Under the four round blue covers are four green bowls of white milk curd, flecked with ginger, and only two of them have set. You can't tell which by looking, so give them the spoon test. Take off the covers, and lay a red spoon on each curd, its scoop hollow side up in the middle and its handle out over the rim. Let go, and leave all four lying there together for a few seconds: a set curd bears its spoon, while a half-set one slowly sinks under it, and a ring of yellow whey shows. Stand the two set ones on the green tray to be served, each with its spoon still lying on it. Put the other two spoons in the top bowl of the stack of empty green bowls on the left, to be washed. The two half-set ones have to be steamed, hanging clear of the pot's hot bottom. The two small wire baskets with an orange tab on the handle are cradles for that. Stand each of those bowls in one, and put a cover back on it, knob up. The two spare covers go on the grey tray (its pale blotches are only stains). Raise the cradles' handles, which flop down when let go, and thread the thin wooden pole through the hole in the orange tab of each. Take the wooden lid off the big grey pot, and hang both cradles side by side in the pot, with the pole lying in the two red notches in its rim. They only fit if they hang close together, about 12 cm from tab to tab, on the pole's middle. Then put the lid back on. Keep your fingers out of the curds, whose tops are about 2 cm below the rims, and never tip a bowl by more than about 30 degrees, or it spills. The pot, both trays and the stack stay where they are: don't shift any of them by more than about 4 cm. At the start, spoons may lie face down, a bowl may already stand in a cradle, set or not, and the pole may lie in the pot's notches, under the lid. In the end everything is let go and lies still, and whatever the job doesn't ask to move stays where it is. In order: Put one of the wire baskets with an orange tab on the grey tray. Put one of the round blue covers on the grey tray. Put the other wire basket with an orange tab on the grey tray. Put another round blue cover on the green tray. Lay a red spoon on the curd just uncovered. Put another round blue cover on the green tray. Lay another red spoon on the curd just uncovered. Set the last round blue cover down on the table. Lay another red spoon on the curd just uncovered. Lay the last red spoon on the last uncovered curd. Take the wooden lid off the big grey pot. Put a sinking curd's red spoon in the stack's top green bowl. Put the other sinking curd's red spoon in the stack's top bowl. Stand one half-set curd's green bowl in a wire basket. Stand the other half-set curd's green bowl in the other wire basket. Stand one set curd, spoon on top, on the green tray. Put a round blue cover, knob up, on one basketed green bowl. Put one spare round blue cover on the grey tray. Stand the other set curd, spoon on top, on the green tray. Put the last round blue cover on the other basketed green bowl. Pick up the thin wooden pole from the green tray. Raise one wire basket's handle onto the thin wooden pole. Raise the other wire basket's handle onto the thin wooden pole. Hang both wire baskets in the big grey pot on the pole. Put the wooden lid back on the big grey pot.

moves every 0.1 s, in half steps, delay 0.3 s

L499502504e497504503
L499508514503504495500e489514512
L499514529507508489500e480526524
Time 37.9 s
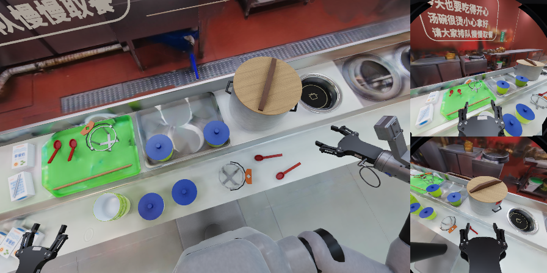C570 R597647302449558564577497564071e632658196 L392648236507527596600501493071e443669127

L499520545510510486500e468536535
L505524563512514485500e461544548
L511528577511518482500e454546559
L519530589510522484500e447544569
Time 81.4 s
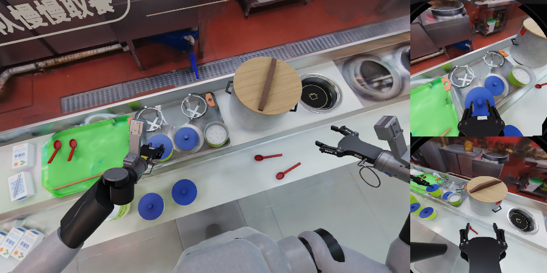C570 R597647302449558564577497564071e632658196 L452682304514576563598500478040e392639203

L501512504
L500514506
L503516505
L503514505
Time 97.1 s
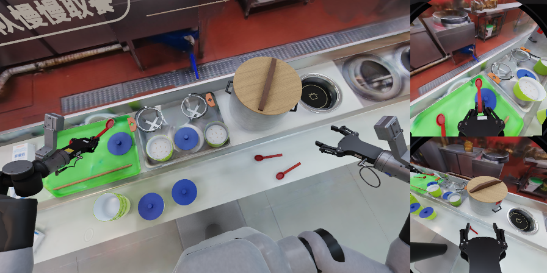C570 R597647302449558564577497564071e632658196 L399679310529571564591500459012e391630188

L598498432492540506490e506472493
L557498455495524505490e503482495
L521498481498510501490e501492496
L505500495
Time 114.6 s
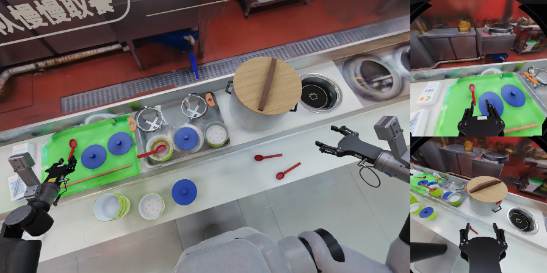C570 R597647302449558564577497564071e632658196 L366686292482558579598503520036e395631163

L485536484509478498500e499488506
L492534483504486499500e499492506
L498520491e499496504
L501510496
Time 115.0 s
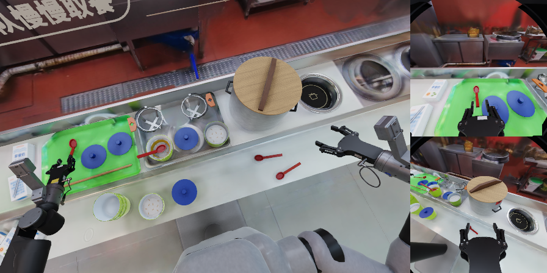C570 R597647302449558564577497564071e632658196 L362688292471551581594501533036e395629164

hold
hold
hold
L496508507498498500491
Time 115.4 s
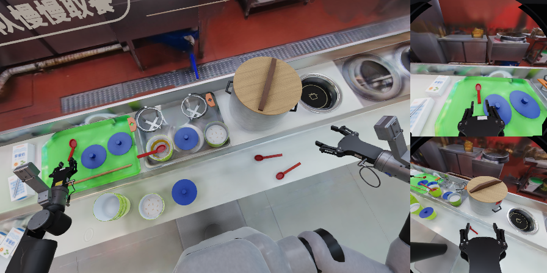C570 R597647302449558564577497564071e632658196 L362691291468549581593500537036e394629165

L492516515500498500491
L491520518500500500493
L493516511
L495512513
L494512515
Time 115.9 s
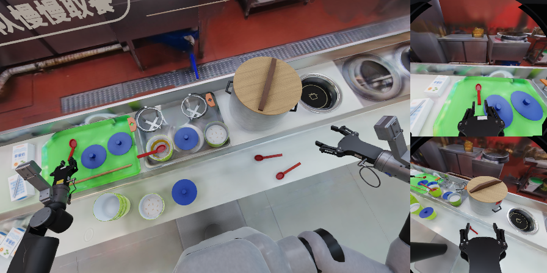C570 R597647302449558564577497564071e632658196 L361693293467550580593501537028e394632166

L494512515
L495510513
L495508513
L495508513
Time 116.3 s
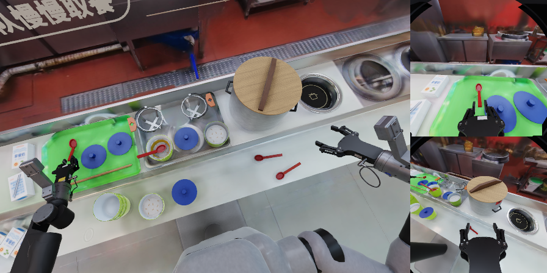C570 R597647302449558564577497564071e632658196 L360696295467550580593501537027e393638168

L495508511
L496506509
L499504506502500499474
L499500504502500499474
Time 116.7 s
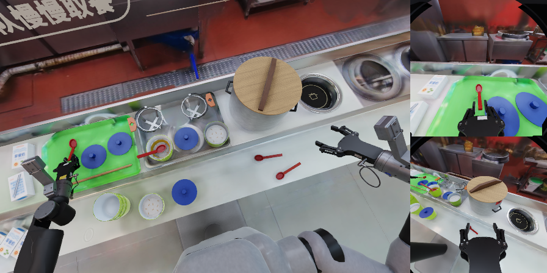C570 R597647302449558564577497564071e632658196 L359699297467550580593501537027e393642169

L500502502500500500485
L500502500498500500490
L500502500498500500490
L500502500500500500489
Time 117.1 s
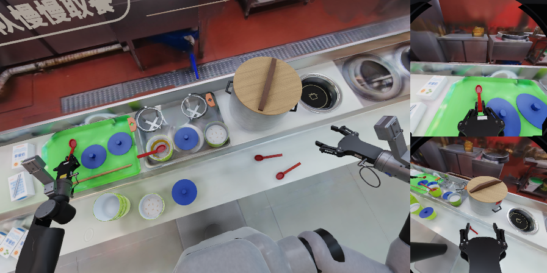C570 R597647302449558564577497564071e632658196 L359699298467549581593500538012e393643170

L500492500
L500482500
L498474500
L498470501
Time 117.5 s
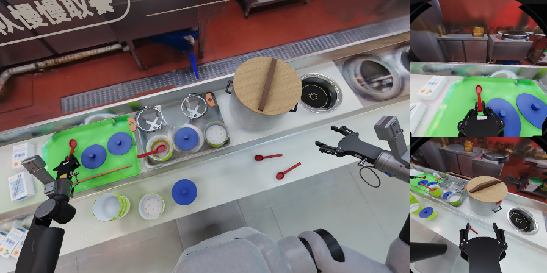C570 R597647302449558564577497564071e632658196 L359699298467550580593500537012e393643170

L498480501
L500490502
hold
hold
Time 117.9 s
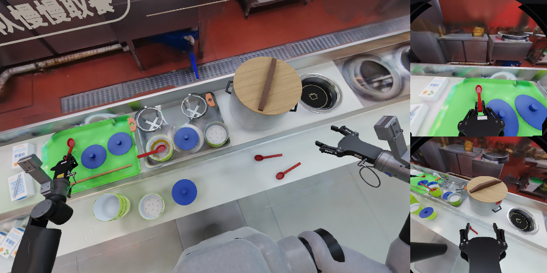C570 R597647302449558564577497564071e632658196 L359695298467550580593500537012e393642169

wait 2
L507498504500502498490e500502500
L529500516505510495490e501510502
L562506532511520488490e501524502
L588512537516526485490e504536501
L603506534521532483490e507544496
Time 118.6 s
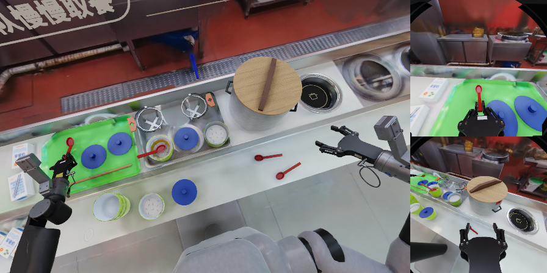C570 R597647302449558564577497564071e632658196 L360693299469549581593500536012e393642169

L608504523522534479490e514550487
L602498505524534479490e518554478
L590492486525532482490e525554465
L571490464524528486490e532550456
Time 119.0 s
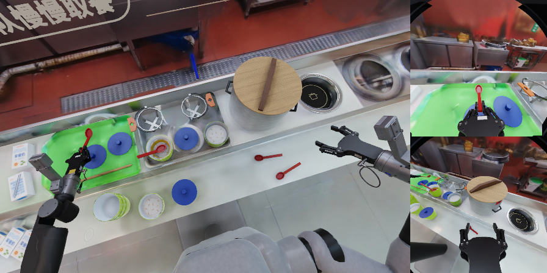C570 R597647302449558564577497564071e632658196 L377693306491540591598486515012e395649168

L551488445523524489490e536542447
L534490430520520493490e538530441
L518494422517516496490e538520439
L509498422512512501490e537512443
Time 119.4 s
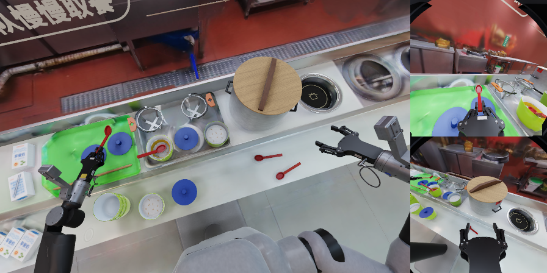C570 R597647302449558564577497564071e632658196 L395689303517522596596476489012e399658162

L504502429507510504490e533504451
L502502443505508503490e526500461
L497502462e517498475
L498504483e507498487
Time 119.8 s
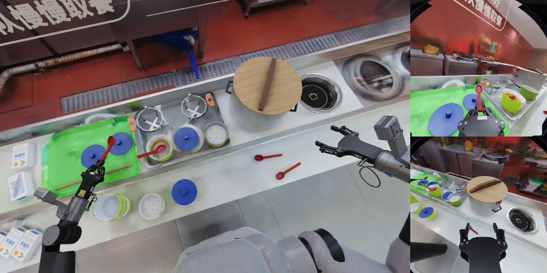C570 R597647302449558564577497564071e632658196 L399687289529510595594477474012e406662151

L501504494
L502502499
L500502498
L500504498
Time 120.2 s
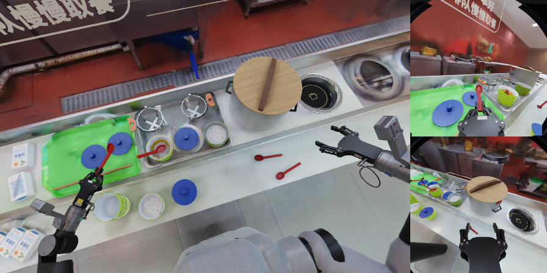C570 R597647302449558564577497564071e632658196 L399686283531509595594479472012e409662147

L500504498
L500504498
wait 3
L511504488499504504490e506500491
L541514461499514512490e521498474
L575524422497526520490e539494450
L597538386489534526490e556482432
L600550358481536532490e567466422
L591558344475538535490e571450423
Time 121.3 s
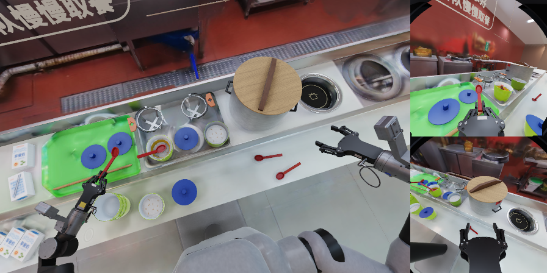C570 R597647302449558564577497564071e632658196 L405689277538512592592485464012e412661143

L575558344469536533490e566440434
L552548367470530530490e554442450
L530528413481518520490e535460470
L511510464492506508490e516482487
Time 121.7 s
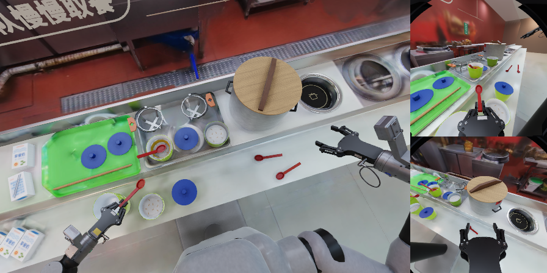C570 R597647302449558564577497564071e632658196 L424699249556535575581499441012e424655130

L502502492
hold
hold
hold
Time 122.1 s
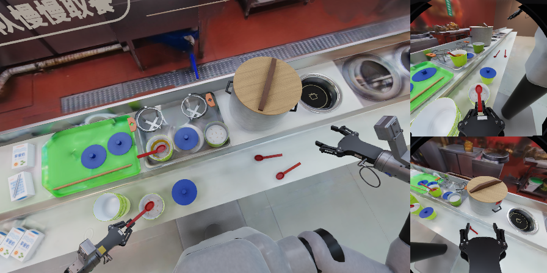C570 R597647302449558564577497564071e632658196 L429704234559550564574500432012e430648124

L500510500
L500522500
L500520502
L500520502e503522503
L500524502e503524505
L499526504
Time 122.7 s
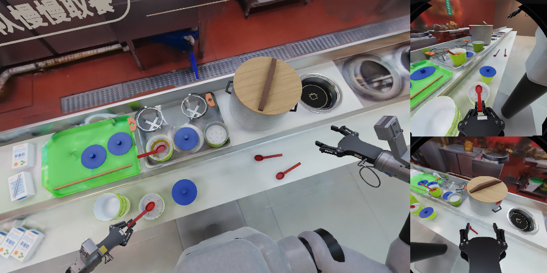C570 R597647302449558564577497564071e632658196 L429707233559550563573500432012e430649124

L497518503
L498514501
L498514501
L500510502500500500514
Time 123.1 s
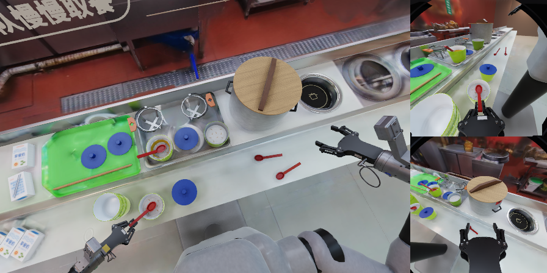C570 R597647302449558564577497564071e632658196 L430712234559550563573500432012e430652125

L500504502500500500513
L500500502502500500511
hold
hold
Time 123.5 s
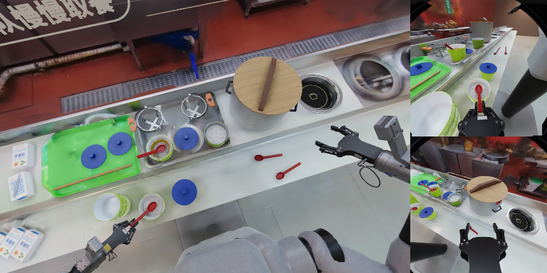C570 R597647302449558564577497564071e632658196 L430714234559550563573500432017e429652125

hold
hold
L491492496
L486484488
